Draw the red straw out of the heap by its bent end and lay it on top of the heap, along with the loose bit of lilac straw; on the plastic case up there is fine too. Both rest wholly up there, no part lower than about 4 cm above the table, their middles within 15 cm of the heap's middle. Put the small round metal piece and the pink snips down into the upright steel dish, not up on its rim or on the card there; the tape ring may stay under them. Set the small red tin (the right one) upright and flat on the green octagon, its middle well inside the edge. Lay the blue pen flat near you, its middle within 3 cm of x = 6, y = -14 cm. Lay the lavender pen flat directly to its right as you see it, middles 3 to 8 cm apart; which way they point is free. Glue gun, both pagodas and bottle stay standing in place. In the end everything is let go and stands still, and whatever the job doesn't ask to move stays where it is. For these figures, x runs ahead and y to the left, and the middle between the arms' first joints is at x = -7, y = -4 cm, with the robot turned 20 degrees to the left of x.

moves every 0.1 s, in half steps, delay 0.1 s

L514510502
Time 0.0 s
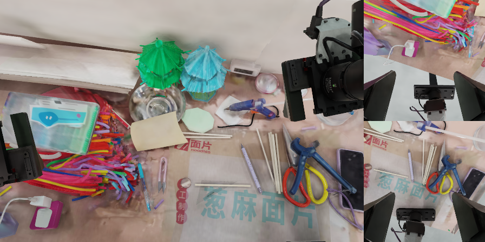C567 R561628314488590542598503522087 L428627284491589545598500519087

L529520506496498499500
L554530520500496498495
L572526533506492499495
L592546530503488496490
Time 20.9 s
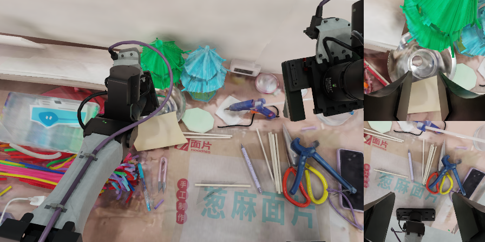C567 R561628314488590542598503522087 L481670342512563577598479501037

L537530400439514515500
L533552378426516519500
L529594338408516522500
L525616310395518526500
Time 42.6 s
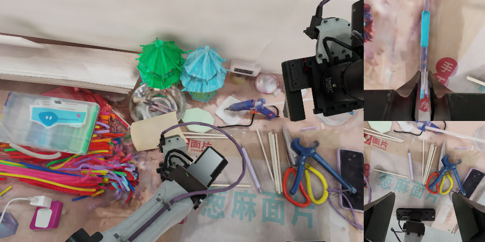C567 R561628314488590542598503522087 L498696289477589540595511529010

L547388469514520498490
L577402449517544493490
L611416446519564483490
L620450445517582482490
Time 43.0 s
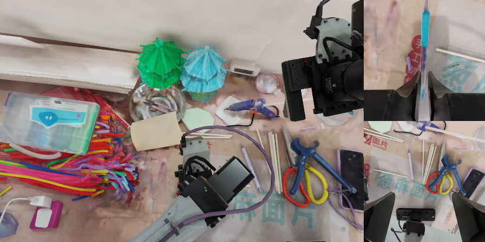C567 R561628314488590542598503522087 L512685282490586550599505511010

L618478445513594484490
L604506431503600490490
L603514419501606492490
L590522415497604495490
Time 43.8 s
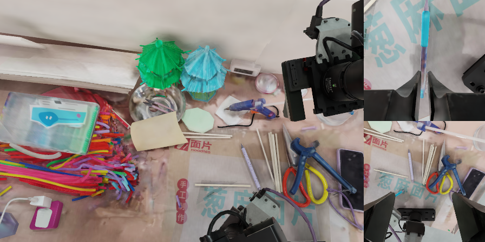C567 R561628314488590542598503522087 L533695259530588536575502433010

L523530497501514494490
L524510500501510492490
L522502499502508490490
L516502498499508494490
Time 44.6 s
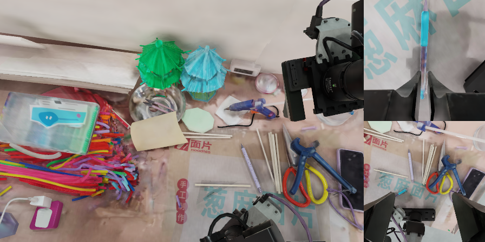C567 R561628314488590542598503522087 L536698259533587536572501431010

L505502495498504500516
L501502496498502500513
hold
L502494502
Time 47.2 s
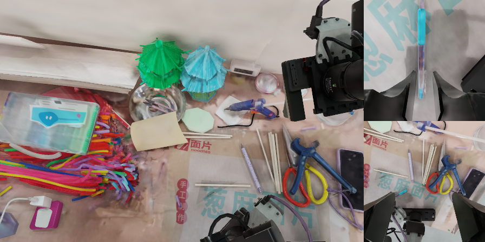C567 R561628314488590542598503522087 L537696259535587535570500429024

L532360541503488482500
L471414546484464496500
L405488550462438512500
L357544551444420524500
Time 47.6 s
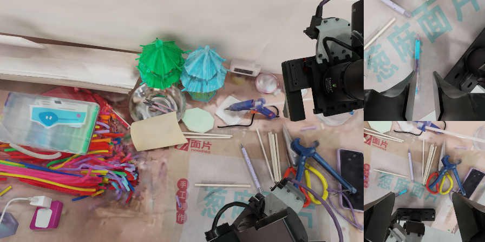C567 R561628314488590542598503522087 L541677267541582540578491438024

L351556546438412523500
L368544545439412517500
L378540544439412513500
L375552525434414518500
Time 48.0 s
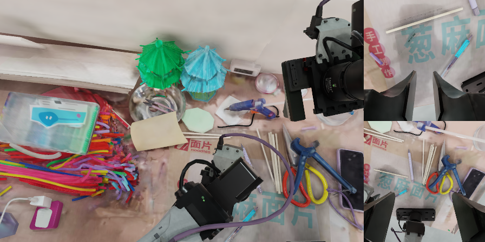C567 R561628314488590542598503522087 L519681279519593530597486482024

L372564505430418522500
L396562482436436521500
L421550472447452518500
L458528469462472510500
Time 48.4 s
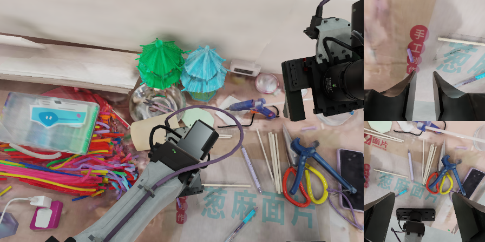C567 R561628314488590542598503522087 L502688284504599510598494520024

L478516474474484508500
L485514478481490505500
L485516481483490507500
L485516481483492505500
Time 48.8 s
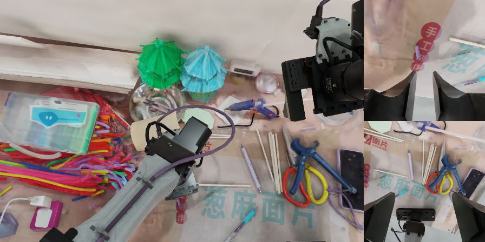C567 R561628314488590542598503522087 L502688282504600507597495524024

L484516483483492505500
L484514485485494506500
L489510490489496504500
L495504493
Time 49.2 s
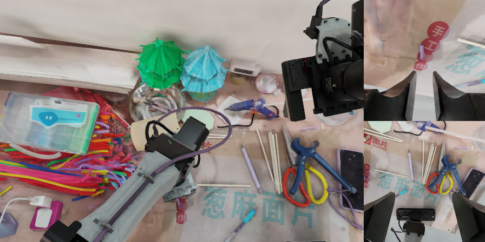C567 R561628314488590542598503522087 L500690280501600500596499527024

hold
hold
hold
hold
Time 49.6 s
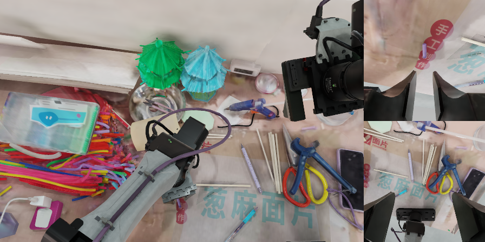C567 R561628314488590542598503522087 L499691280501600499596500527024

hold
L500520502
L498538502502502500500
L498554502502504500500
L496566499
L499560504
L503550509505504497500
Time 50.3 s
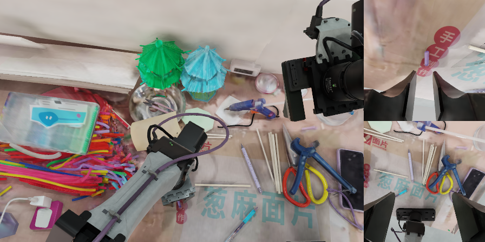C567 R561628314488590542598503522087 L499698278499600497596501527024

L504534511507504497500
L503526509507504497500
L501520504504504499500
L500518502
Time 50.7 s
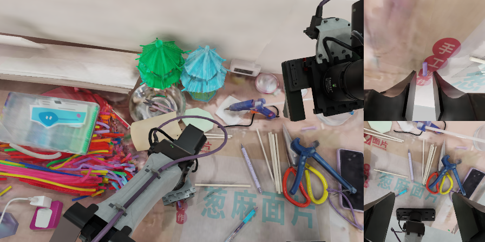C567 R561628314488590542598503522087 L499700280501600498596500528024

L498518500
L498516500
L498514500
L498512500
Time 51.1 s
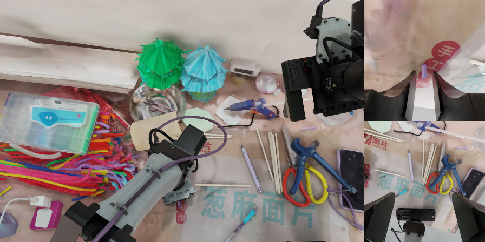C567 R561628314488590542598503522087 L499701280501600498596500528024

L498510500502504500475
L498512500502504500475
L492510497500504502489
L491510495
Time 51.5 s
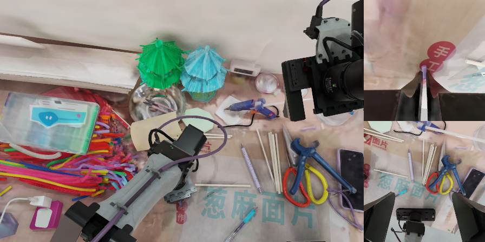C567 R561628314488590542598503522087 L501701280503600499596497527005

L491510495
L491510495
L491510495
L491510495
L491510495
L491510495
L491510495
L491510495
L491510495
L491510495
L491510495
L496486499502502502495
L501460506504500501495
L505402531515502494495
L510344556524502487495
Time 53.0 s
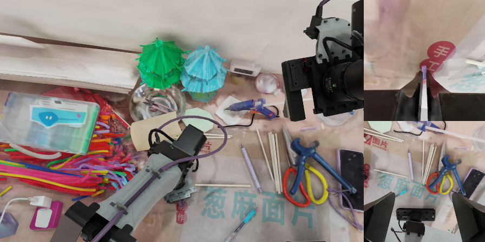C567 R561628314488590542598503522087 L501700281503600499596497526005

L460336567526508490495
L402356556518514499495
L356390543509520509495
L348404542504526515495
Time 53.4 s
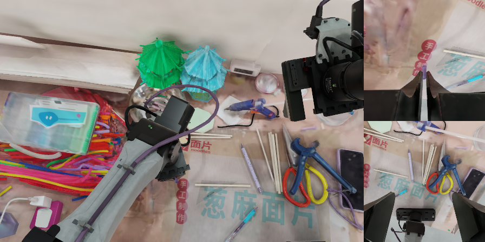C567 R561628314488590542598503522087 L491680295508599512596489525005

L355390551512530514495
L358378555520534513495
L355380549520534515495
L354386541516534517495
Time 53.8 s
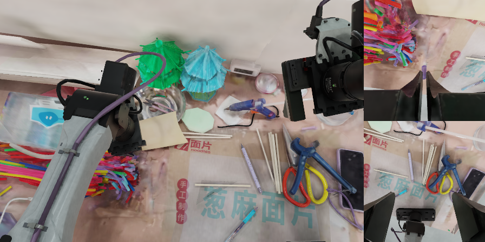C567 R561628314488590542598503522087 L468664307505597522598491515005

L356408531507536517495
L357432523501536518495
L358484517492536515495
L361520521488536510495
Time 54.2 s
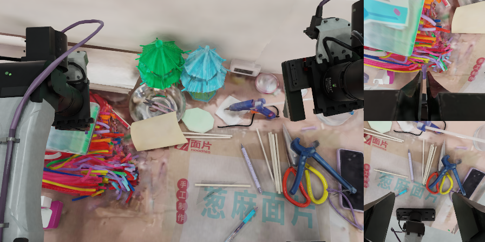C567 R561628314488590542598503522087 L442652315499596528600500504005

L379564526487536506495
L394590532488534502495
L432588524492530499495
L457578518495524495495
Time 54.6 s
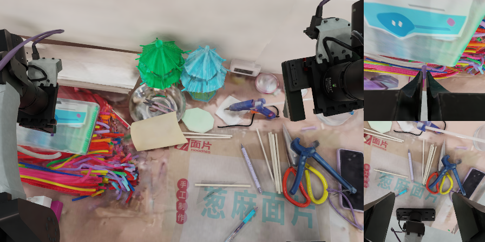C567 R561628314488590542598503522087 L422667317500599516600501493005

L484554514501518496495
L496538516505512497495
L502518514508508499495
L502506516508504499495
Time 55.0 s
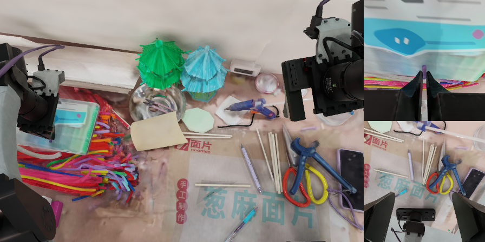C567 R561628314488590542598503522087 L420676316502599513599499486005

L502496514508504499495
L502490512506502499495
L502492512506502499495
L502490512506502499495
L502492512506502499514
L502492512506502499513
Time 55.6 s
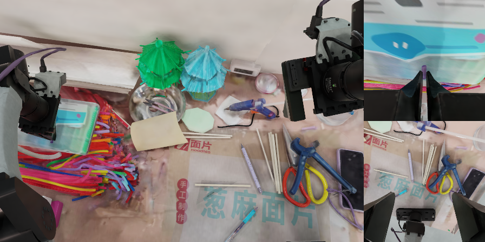C567 R561628314488590542598503522087 L420677316502599513599499486006

L502492510506502499511
L503494507
L503494507
L503494507
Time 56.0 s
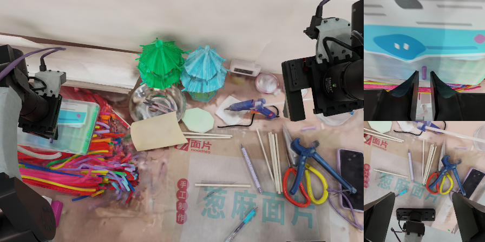C567 R561628314488590542598503522087 L420676317503599514599499485017

L503494507
L501494504
L500494502
L498496500
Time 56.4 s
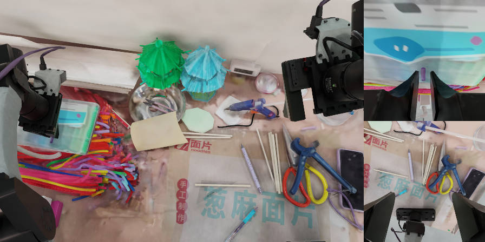C567 R561628314488590542598503522087 L420676318504599516599499485017

L499496496
L499498496
L499498496
L497498495
L497498495
L499498496
L499498496
L498498498
L496498497
L496470501502498502500
L495442505506498503500
L504386499515500506500
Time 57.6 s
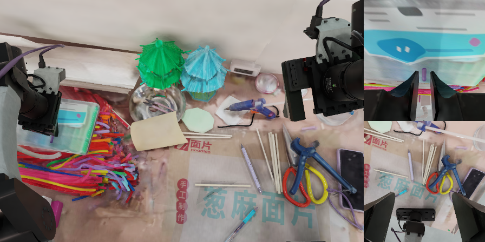C567 R561628314488590542598503522087 L419672321502598520599501485017

L515350480521502505500
L528352476539508508500
L536356487557512513500
L559422475551518508500
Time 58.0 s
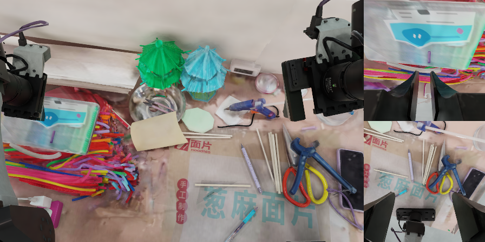C567 R561628314488590542598503522087 L420650319497593537598509485017

L572484481544522503500
L583536474535528495500
L587548473535530495500
L598544464541534494500
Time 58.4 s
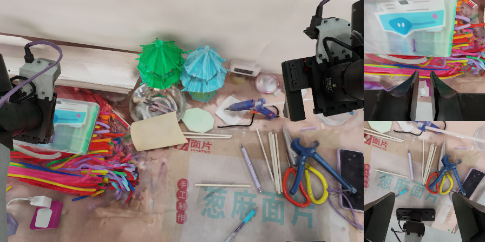C567 R561628314488590542598503522087 L432652308501586550597512478017

L610536458546536493500
L620556443540536488500
L625580434533536485500
L613632412503530482505
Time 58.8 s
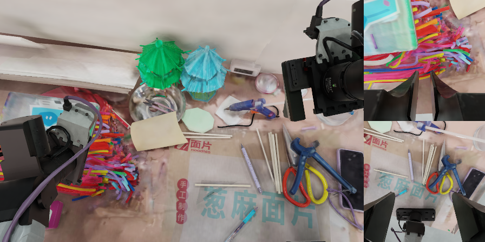C567 R561628314488590542598503522087 L450663293513578561592513463017

L601666394479524481505
L571634420476514484500
L551588445486508486500
L530528486502502488500
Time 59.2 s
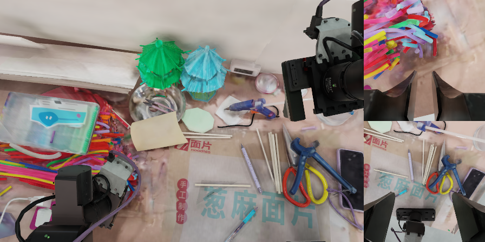C567 R561628314488590542598503522087 L462687275523585546588502452021

L519506505507500491500
L517502507505502491500
L516506502503502492500
L514508500501502492500
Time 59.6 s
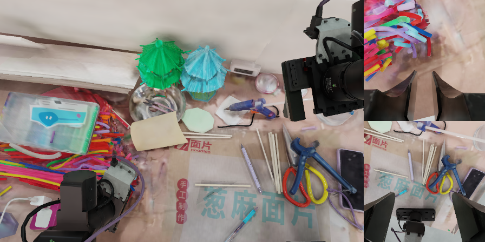C567 R561628314488590542598503522087 L463686276524584549588503452021

L514508500501502492500
L512506500501502494500
L508504499
L504502501
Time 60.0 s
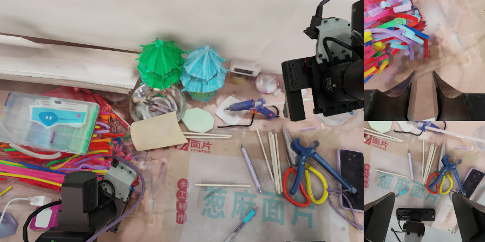C567 R561628314488590542598503522087 L465687276527583549588500452021

L502500500
hold
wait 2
L503512507
L508526515
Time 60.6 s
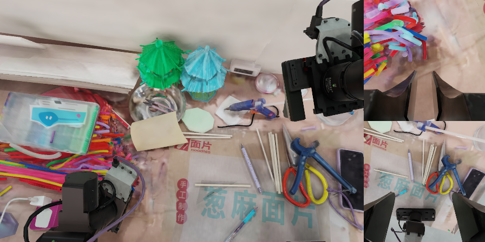C567 R561628314488590542598503522087 L465687276527582550588500452021

L511536522
L511542524498500502500
L506532527
L502526527
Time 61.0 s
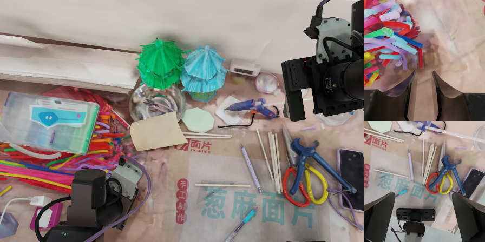C567 R561628314488590542598503522087 L468693278529583547586498450021

L500522524504498503500
L499522522
L496518516
L495512509
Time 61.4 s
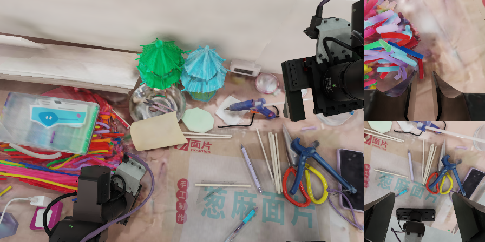C567 R561628314488590542598503522087 L469696281530582548586498450021

L493508505501496504500
L493508503499496506500
L494508501497496506500
L492508501497496506500
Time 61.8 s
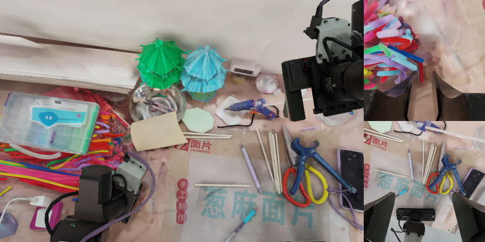C567 R561628314488590542598503522087 L469696282530582549586499449021

L490506500499496506500
L491504503
L494502501
L496502499
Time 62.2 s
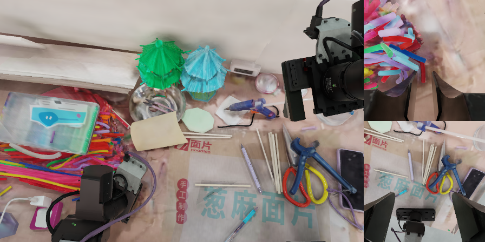C567 R561628314488590542598503522087 L468696282528582550587500451021

hold
hold
L500502498498500500495
L500502498498500500495
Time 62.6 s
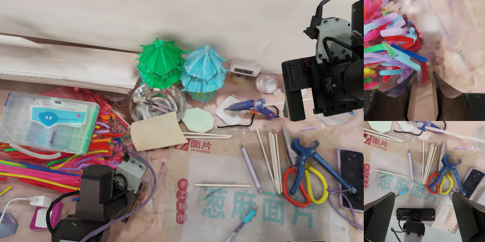C567 R561628314488590542598503522087 L468696282527582550587501451020

L500502498498500500495
L500500498500500500495
L500500498500500500495
L500500498500500500495
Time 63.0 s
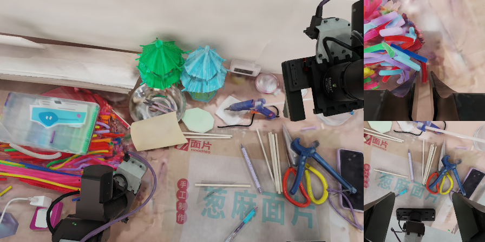C567 R561628314488590542598503522087 L468697282527583549587501451013

hold
hold
hold
hold
